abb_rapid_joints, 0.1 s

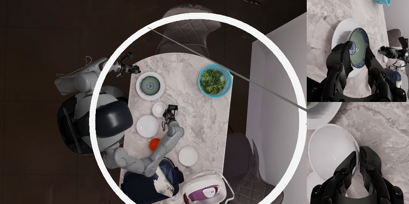R joints -45 -52 39 -82 -19 -31 62, 409 -93 62, -2 64 -77, 84 -40 -36, 5. L joints 128 -81 -107 -125 11 -3 -37, 304 255 134, 82 -40 -41, 18 -50 85, 20. Camera 281 14 1975, 3 -1 -100, 95 -32 3
T_ROB_R: MoveAbsJ [-45.5,-52.1,38.6,-81.9,-19.1,-31.3,62.3], vmax, fine, tool0;
T_ROB_R: g_MoveTo 5.1;
T_ROB_L: MoveAbsJ [128.2,-80.7,-107.5,-124.8,11.0,-3.4,-37.1], vmax, fine, tool0;
T_ROB_L: g_MoveTo 20.5;

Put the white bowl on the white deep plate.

T_ROB_R: MoveAbsJ [-44.9,-51.1,39.2,-83.9,-17.7,-30.4,63.5], vmax, fine, tool0;
T_ROB_R: g_MoveTo 0.0;
T_ROB_L: g_MoveTo 21.3;
